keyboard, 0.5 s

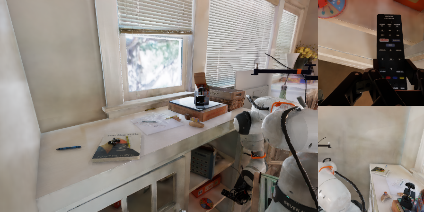R 521 931 849, -26 81 52, 68 -23 69, 44. Camera 332, -1 29 96, 100 2 0

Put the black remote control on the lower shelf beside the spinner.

> a73 r2 w24 k2 e13 j11 x40
